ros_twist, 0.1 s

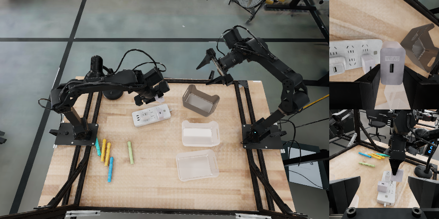R 187 -139 325, -39 86 -34, 89 45 11, 79. L 153 60 177, 20 -43 -88, 25 -85 47, 28. Camera -262 26 923, 43 0 -90, 2 -100 1

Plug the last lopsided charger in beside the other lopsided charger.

right_twist: {linear: {x: -0.006, y: 0.001, z: 0.005}, angular: {x: 0.06, y: -0.01, z: 0.04}}
right_gripper: {position: 0.080}
left_twist: {linear: {x: -0.001, y: 0.012, z: -0.016}, angular: {x: 0.23, y: 0.08, z: -0.03}}
left_gripper: {position: 0.000}
